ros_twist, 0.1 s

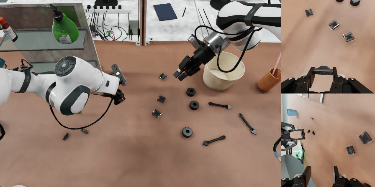R 503 -163 247, -38 68 -62, 25 -57 -78, 48. L 438 98 185, 27 -37 -89, -88 -46 -8, 40. Camera 14 2 887, 53 0 -85, 2 -100 1

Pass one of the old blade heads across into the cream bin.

right_twist: {linear: {x: -0.017, y: 0.096, z: -0.060}, angular: {x: 0.17, y: 0.07, z: 0.07}}
right_gripper: {position: 0.048}
left_twist: {linear: {x: 0.038, y: -0.142, z: -0.002}, angular: {x: -0.26, y: -0.08, z: 0.05}}
left_gripper: {position: 0.000}
